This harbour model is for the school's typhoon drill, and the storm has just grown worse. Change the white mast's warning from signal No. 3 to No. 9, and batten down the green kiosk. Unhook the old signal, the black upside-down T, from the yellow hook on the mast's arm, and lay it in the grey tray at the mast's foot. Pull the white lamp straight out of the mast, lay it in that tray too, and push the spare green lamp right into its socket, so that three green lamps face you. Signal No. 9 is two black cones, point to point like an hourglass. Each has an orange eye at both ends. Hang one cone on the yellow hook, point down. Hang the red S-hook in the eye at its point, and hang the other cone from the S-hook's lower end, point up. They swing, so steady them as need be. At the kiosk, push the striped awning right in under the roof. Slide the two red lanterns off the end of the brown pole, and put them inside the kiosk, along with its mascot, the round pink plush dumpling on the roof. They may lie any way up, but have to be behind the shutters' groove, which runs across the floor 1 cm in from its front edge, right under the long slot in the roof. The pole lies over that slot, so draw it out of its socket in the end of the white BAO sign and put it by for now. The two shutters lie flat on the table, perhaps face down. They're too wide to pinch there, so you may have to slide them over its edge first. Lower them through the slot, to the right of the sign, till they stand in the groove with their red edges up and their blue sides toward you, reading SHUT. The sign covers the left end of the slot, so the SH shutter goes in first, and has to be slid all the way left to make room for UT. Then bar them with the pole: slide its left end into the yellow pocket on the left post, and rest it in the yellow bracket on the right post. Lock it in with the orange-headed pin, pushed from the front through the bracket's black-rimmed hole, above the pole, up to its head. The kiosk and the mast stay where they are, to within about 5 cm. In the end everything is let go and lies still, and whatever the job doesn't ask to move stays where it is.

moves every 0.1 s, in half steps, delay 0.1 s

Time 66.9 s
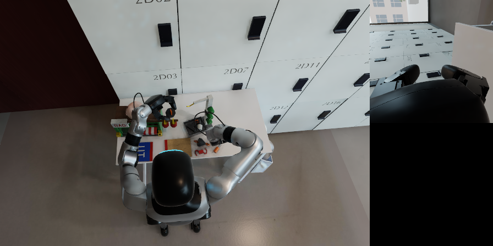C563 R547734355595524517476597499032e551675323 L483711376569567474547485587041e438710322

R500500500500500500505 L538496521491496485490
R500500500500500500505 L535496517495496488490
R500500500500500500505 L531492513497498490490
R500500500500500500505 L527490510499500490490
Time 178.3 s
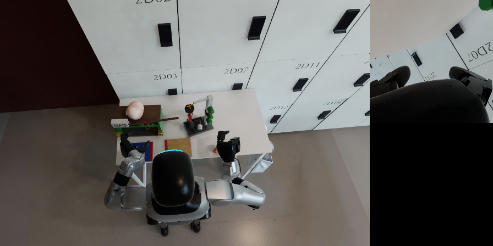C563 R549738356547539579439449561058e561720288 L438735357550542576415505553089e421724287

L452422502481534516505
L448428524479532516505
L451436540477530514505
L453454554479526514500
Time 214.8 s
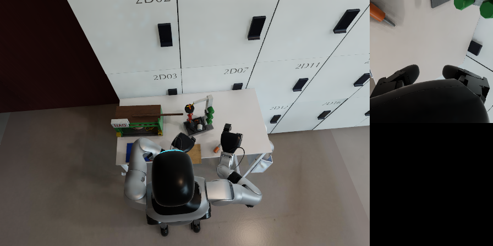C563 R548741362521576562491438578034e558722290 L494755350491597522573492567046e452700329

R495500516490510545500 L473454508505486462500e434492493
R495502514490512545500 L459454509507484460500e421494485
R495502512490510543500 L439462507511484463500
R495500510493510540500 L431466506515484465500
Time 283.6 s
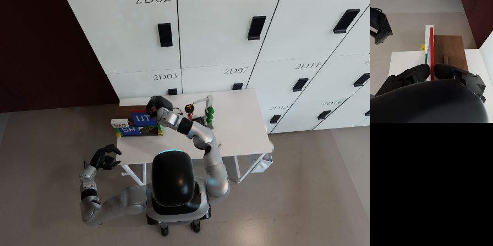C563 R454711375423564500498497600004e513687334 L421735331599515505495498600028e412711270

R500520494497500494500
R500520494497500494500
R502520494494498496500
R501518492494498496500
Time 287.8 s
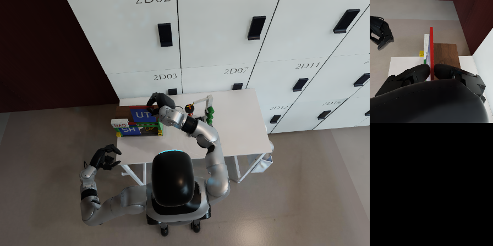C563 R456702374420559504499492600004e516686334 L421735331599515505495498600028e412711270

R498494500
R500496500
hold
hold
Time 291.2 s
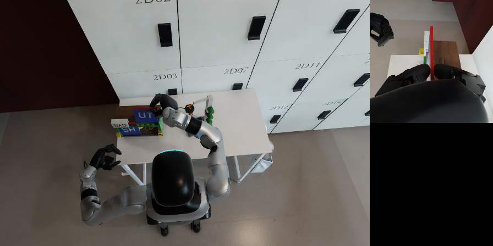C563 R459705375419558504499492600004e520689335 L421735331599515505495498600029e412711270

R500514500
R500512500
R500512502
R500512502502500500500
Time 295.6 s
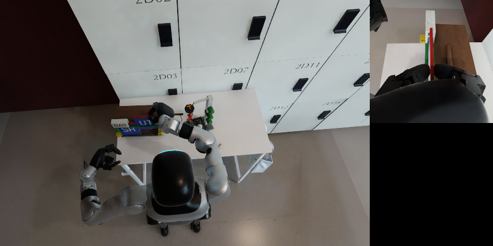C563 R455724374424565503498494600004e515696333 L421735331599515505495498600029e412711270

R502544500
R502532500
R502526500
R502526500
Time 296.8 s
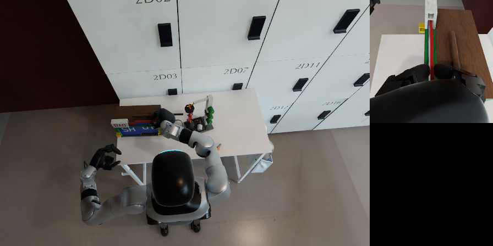C563 R455735375424565503498493600004e514702332 L421735331599515505495498600029e412711270

R500508498
R502506498
R502506496
R500506496
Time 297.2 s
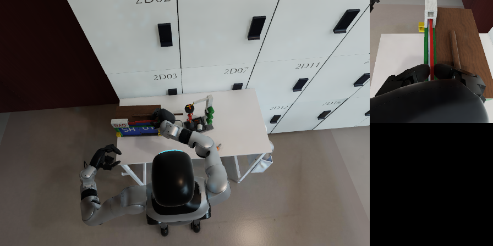C563 R455735375424565503498493600004e514702332 L421735331599515505495498600029e412711270

R500504498
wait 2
R502504500500500502500
R502506500500500506500
R500504500
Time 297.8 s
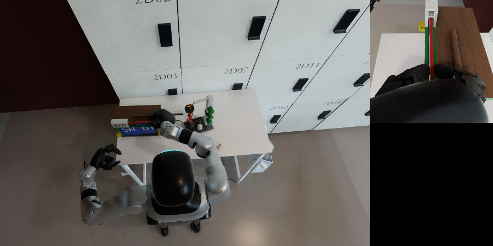C563 R455736375423564503498494600004e514703332 L421735331599515505495498600029e412711270

hold
R500504500
R500508500
R500512500
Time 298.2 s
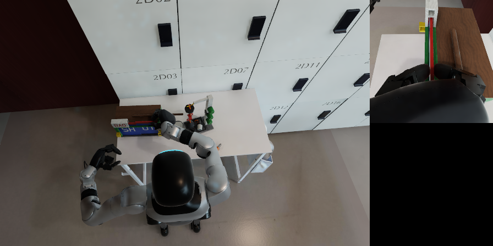C563 R455737375422563503498493600004e515704331 L421735331599515505495498600029e412711270

R502512500
R502512500
R500512500
R500510500
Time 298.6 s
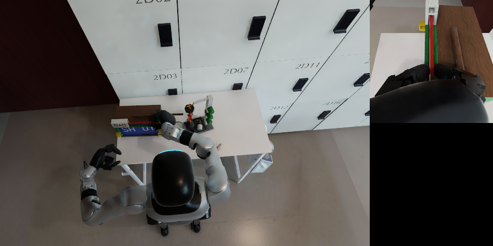C563 R455738375422563503498493600004e515704331 L421735331599515505495498600029e412711270

R502506500
hold
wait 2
R502502500500500500523
R502502500500500500523
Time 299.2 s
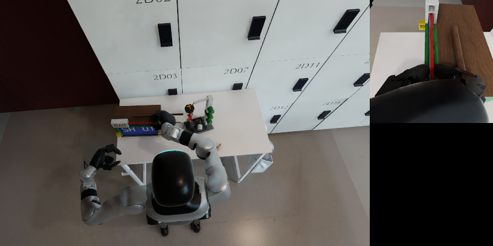C563 R455739375422563503498494600004e515705331 L421735331599515505495498600029e412711270

R502492500500500498515
R504478502500500498511
R504468502500500500508
R504460504500500502507
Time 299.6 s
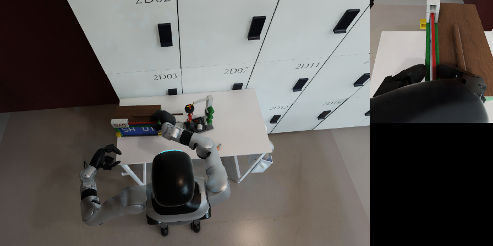C563 R456737374423564502497494600014e516703332 L421735331599515505495498600029e412711270

R506444502502502502506 L513492515503498512496
R512428501506504504506 L526484530504496524500
R529426490513508507505 L539482539501498532500
R544430482519510510505 L545482544501498532500
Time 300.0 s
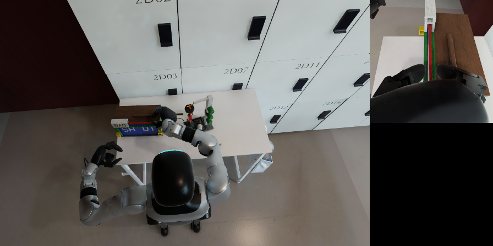C563 R459727375422563506500490600016e520701333 L424732336596526507494495600029e411708271

R546438478521508510505 L543484542502498530500
R552452474523508510505 L544484546502498530500
R560460473523508512505 L546484550499498532500
R564466473521508512505 L546484548499496532500
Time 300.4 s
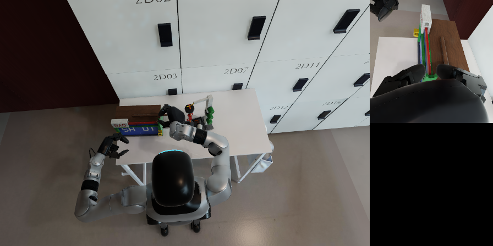C563 R470721371421558519507477597016e531703331 L432728345590543509494492599029e409703275

R564470475521508510505 L546488550499496532500
R568476475521506510505e565528465 L546490552497496534500
R568480477521506510505e566526459 L544492554497496534500
R570478480523508510505 L544498552495494534500
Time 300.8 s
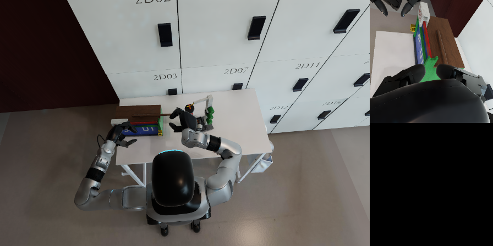C563 R483719367420552529513468594016e544707325 L442723355580559510495489599029e408702286

R572480482523506510505 L544502554495494534500
R570484482521506512505 L542502552495494536500
R570484484523504512505 L542504552495494536500
R570484482523504512505 L542504552497494538500
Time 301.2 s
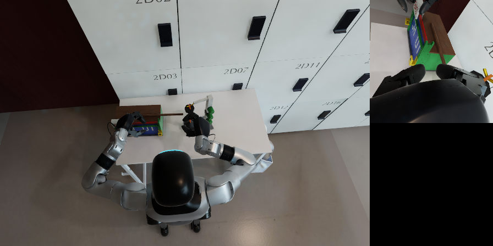C563 R497719363419546537519459589016e556707315 L452721365568573510497489599029e413702301

R570482484523504510505 L538504553499494536500
R567480485523502512505 L534508549499492536500
R569482488523502512505 L534508549501492536500
R571484490523502512505 L534506547501494536500
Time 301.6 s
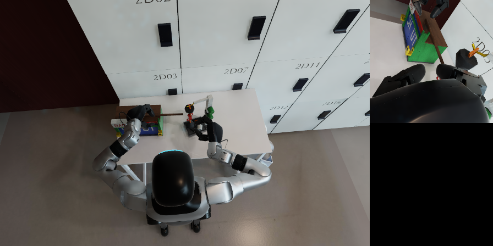C563 R511720360419538544523452585016e566703302 L461721373552585510497490599029e421699315

R573484494525502512505 L528510544501494536500
R577484494525500512505 L524514544503494538500
R577486496523500510505 L523512542505494537500
R578486498521500510505 L519514538505494537500
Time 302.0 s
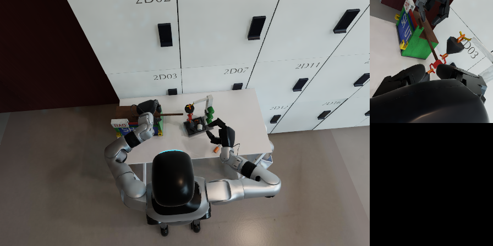C563 R524720358417528549528445579016e569698293 L467724380534594510498490600029e432696324

R578490498519500512505 L515516535505494537500
R578494498517500509505e502508476 L512516531507494535500
R556492501513500507505e501512484 L506506525508496525500
R548490504512500505505 L502502520508496521500
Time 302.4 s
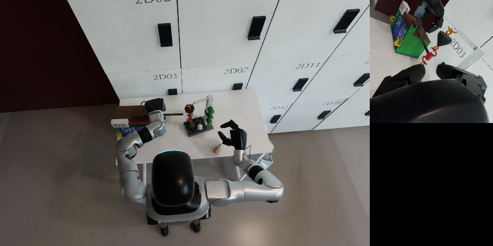C563 R536720357416518551532441574016e570697290 L470730384518598509498491600029e441696328

R544490506510500505505 L505500518508498521500
R546496504508500505505 L505500516508498521500
R542498503506502504505 L503498514509498517500
R538498503506504504505 L503494514509498515500
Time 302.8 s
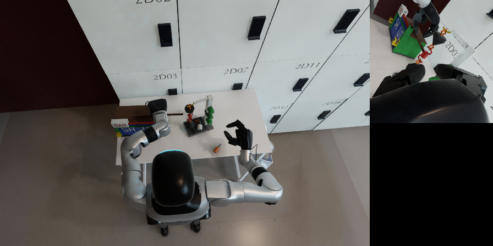C563 R541719357414513549531438572016e570699289 L471733385509599509496491600029e445696329

R532496503506504504505 L503492514509500513500
R530494502504504504500 L503492512509502513500
R528494504 L505490512509502513500
R530494504504504502500 L507490513509502513500
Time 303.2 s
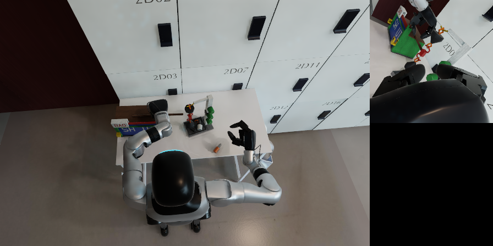C563 R545719357413511549532437571016e569701288 L471735385505599510496490599029e448697330

R528494504 L505490512509502513500
R522494504 L505486512509502509500
R516494503 L505482510509502507500
R512494503 L505480510508502505500
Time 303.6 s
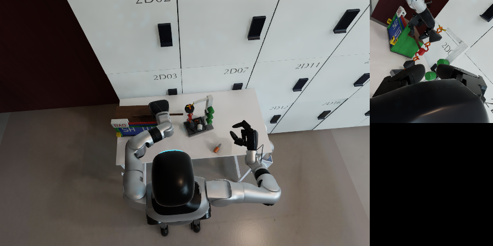C563 R547720357413510549532437570016e569702288 L471736386502599510495490599029e449697330

R512494503 L505482510508504505500
R512494503 L505482510508504505500
R512494503 L505488506506502504500
R510496503 L502492504
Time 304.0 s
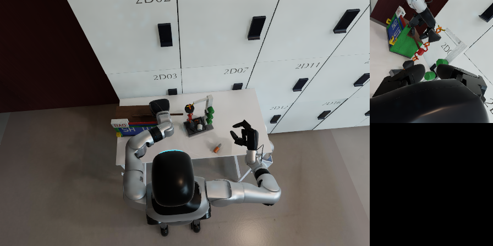C563 R547719358414509550533436570016e569702288 L472734387501599513497487599029e450697330

R506498500 L500496502
R504500500
hold
hold
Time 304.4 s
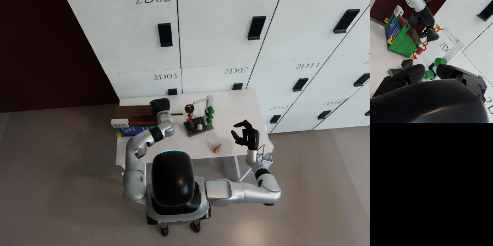C563 R548719358414509550534436569016e569702288 L471733387500599514497486599029e450697330

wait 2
L500510502
L500520502500502502500
L500524502
L498520500
L498518500
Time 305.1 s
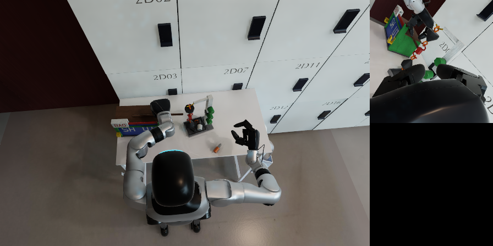C563 R548719358414509550534436569016e569702288 L472736388499599514497486599029e451698330

L500520500
L500522500
L500522502
L498520502
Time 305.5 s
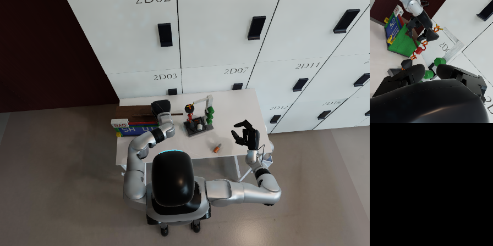C563 R548719358414509550534436569016e569702288 L471738388499599514498486599029e452700329

L500514500500500498473
L500508498500500498473
L502506498500500498484
L500506498
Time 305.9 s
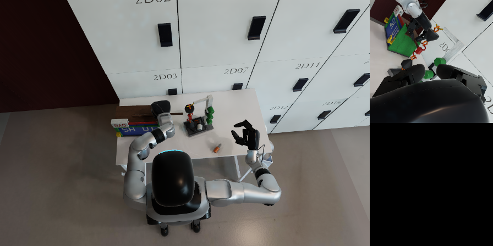C563 R548719358414509550534436569016e569702288 L471739388499599515497485599009e452701329

L498506498
L500506496
L500504498
L498504498
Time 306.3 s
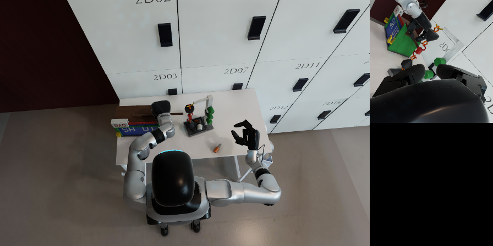C563 R548719358414509550534436569016e569702288 L471739388499599515497485599009e452701329

L498504498
L498504498
L498504498
L498504498
L498504498
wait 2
